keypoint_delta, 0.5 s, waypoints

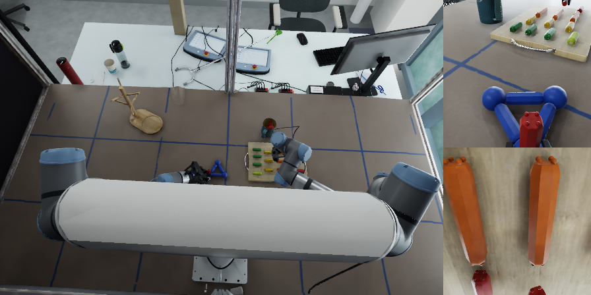R 455 1439 620, 57 82 -1, 3 -1 100, 17. L -60 1469 547, 69 63 36, 46 0 -89, 34. Camera 1489, 1 90 44, 100 -1 0

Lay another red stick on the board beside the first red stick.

R500510502501500517499500483 L499501500482504528514504468
